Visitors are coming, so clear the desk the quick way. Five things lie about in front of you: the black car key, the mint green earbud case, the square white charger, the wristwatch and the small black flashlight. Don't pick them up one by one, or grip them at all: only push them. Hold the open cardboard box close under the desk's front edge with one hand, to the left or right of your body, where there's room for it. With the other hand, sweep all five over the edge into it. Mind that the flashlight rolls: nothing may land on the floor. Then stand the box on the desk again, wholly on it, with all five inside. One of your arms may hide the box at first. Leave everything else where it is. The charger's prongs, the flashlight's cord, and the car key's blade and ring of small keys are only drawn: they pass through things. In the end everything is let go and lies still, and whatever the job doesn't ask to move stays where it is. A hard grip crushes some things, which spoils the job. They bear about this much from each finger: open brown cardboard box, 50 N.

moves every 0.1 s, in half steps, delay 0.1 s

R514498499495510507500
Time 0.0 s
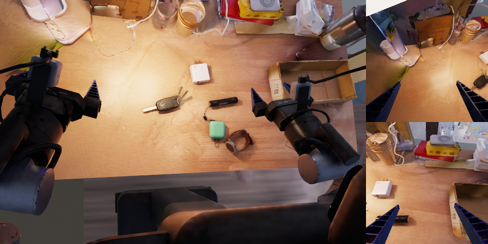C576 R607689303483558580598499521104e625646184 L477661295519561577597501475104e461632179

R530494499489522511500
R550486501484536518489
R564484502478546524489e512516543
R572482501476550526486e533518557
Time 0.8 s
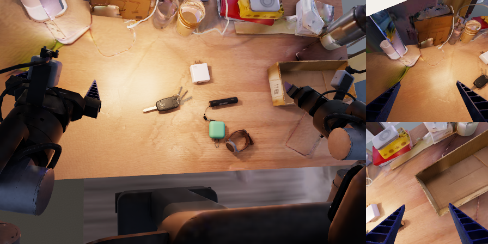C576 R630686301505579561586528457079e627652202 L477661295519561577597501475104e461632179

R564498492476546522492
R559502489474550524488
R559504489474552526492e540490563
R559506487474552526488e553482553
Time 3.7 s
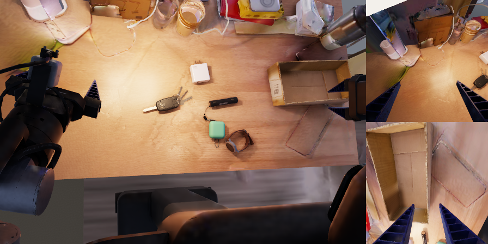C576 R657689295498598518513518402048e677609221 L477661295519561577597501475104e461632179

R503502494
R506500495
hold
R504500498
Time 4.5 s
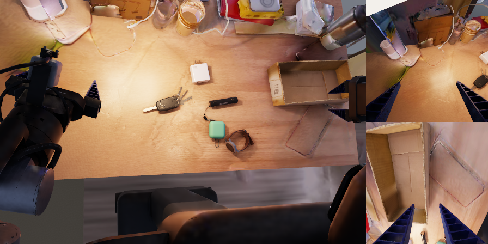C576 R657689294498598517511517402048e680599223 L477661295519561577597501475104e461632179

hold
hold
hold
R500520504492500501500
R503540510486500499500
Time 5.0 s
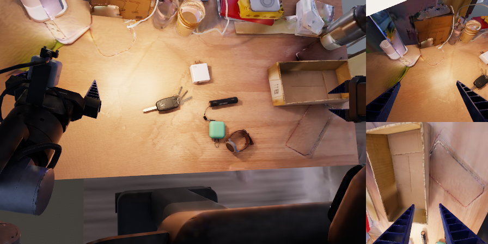C576 R657690294498599516511516402048e680599224 L477661295519561577597501475104e461632179

R503558514480502498492
R503566516478502496492
R501560512486500499484
R503552506496500500488
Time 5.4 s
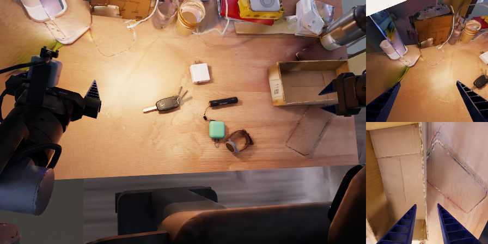C576 R658701296499600503511503401038e675610234 L477661295519561577597501475104e461632179

R504544502500502498486
R500538500500500500492
R498520500500500500475
R502508498500500500478
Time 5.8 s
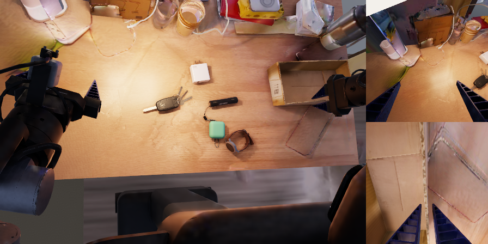C576 R658709297500600503510503401016e672615236 L477661295519561577597501475104e461632179

R500500500500500500491
R498500500500500500491
R500500500500500500491
R500478500
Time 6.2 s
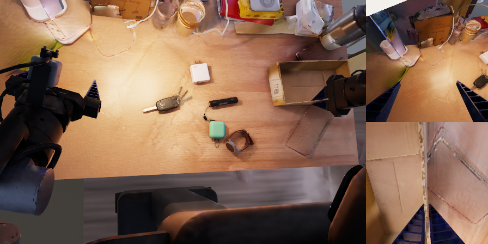C576 R658710297500600503510503401010e672614236 L477661295519561577597501475104e461632179

R500456500
R500448502
R498454500
R500474498
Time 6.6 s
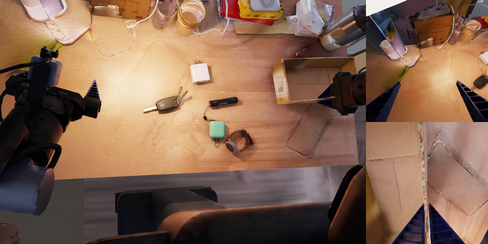C576 R658702297500600503510503401010e674611235 L477661295519561577597501475104e461632179

R500492500
hold
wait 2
R497500470 L514502503490490499494
R495500442 L531506505480480498494
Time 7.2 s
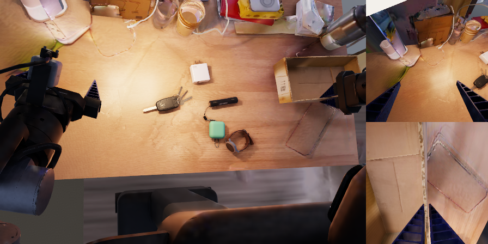C576 R658700295500600503510503401010e676608232 L476662295516564575598499480102e460634185

R491502400 L559500513472472497487
R485500377500502500491 L570502516461462496490
R483500359 L578496521462462497484
R483500357498500500491 L576496521462464497489
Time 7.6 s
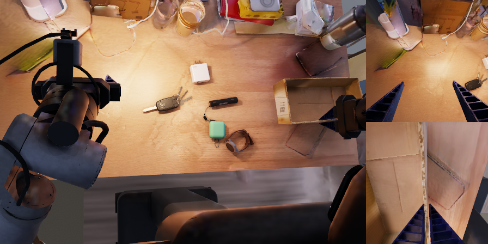C576 R656700276500600503508503400010e680599221 L486664296501580561600495505088e458638207

R483500355 L576502519459462496484e439360714
R483500355498502500491 L562508514454456500489e459316709
R483500355 L560508517450450503484e519346689
R481500353 L556504521450446505489e563384657
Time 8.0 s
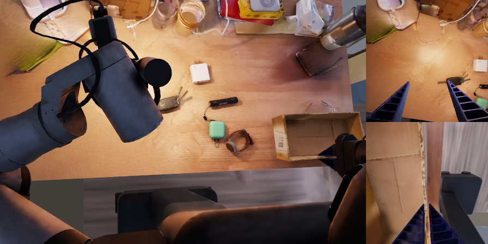C576 R654700245501600504507504400010e680581203 L504666298493595529593496537066e456620247

R483498355498504502491 L556504521454452502484
R483498357 L559510513456456498489
R482502367 L555514507460458498486e578472557
R481504375498504502491 L549516508464462499491
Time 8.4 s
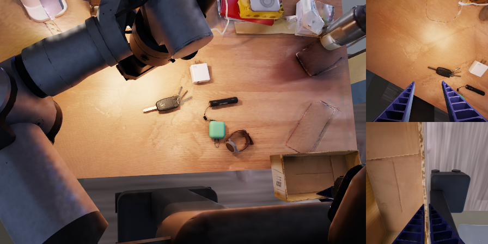C576 R651700217500600504506503400010e673577183 L517668300490599494576512563047e470608267

R468534413 L557526505483460493489
R459564446 L568536498501456488493
R442590481 L581552489508454483488e495520490
R437602492 L589564480508450481491e493526487
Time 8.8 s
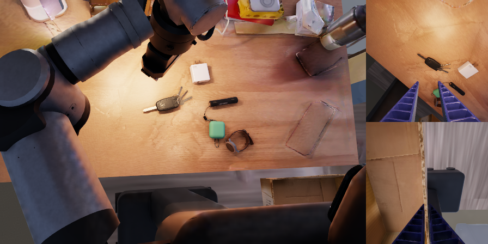C576 R645709205500600503505503400010e665583170 L528674301499599487557511582035e477610270

R434606500 L580570475508450483488
R436608498 L582570472508452481492
R440598501 L586570470506452481488
R444588503 L586570470506450481492
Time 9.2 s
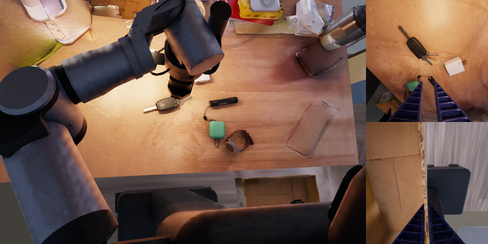C576 R632730204500600503505503400010e655607165 L546687297515599498522499597021e477618266

R456554522 L586570470508452481490
R463526538 L584568470508452481494
R472508549 L566552472505464486495
R474502545 L548538476501476490500
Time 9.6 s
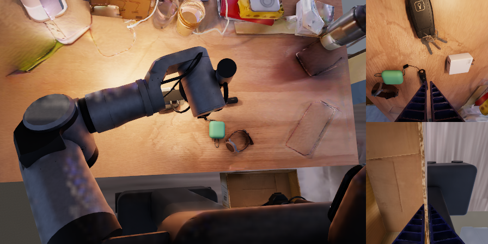C576 R623740210500600502505502400010e648621167 L564702292527596512483492598006e481632258

R486498527 L523518490502488496500
R495498511 L507508493e509514487
Le503508492
hold
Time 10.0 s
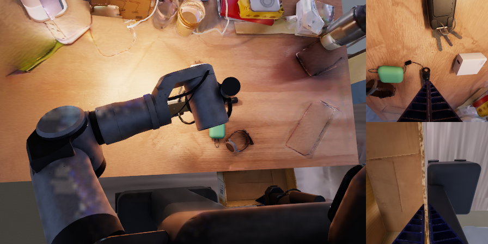C576 R621740214499600503505503400010e647624169 L567704291528595515478491597004e484636255

hold
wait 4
L500522500
L500542500
L498550498
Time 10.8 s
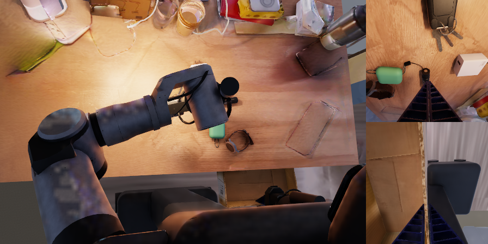C576 R621740213499600503505503400010e648624169 L567707292528595515478491597004e485637254

L500546498
L500538498
L500530496
L514514503500500498500
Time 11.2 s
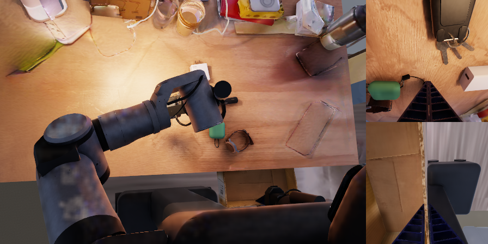C576 R621740213499600503505503400010e648624169 L567715292528595515478491597004e486639252

L529506505500500496500
L541500506503498490500e523514490
L543498508505494488500e520518482
L545500504503490486500
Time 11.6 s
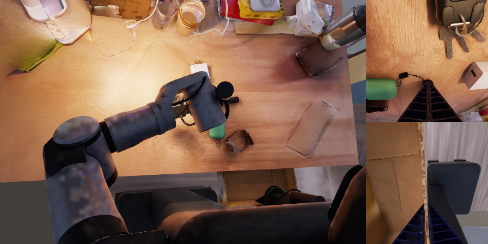C576 R621740213499600503505503400010e648624169 L574716293533593517476491597004e490642250

L547498506503490486500
L543500504503490486500
L541500504503492488500
L516478499501496494500
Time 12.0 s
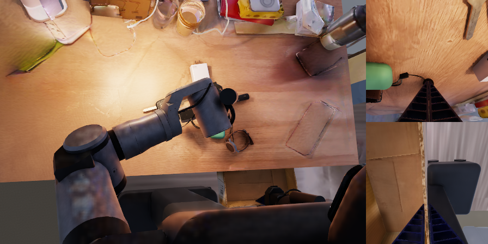C576 R621740213499600503505503400010e648624169 L582716294540589521468491594004e493644248

L495452494
L494456497504508500500
L504472496508516501500
L507484493517534508500
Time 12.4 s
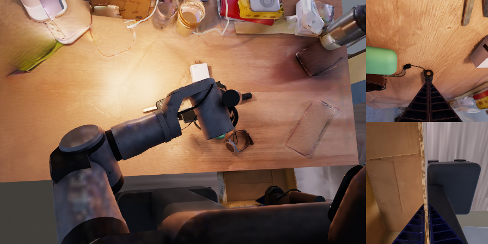C576 R621740213499600503505503400010e648624169 L582709293541588522473489596004e491643249

L509488489525548512500
L511488489527554514505
L513490487527556514505
L515488489529558513505
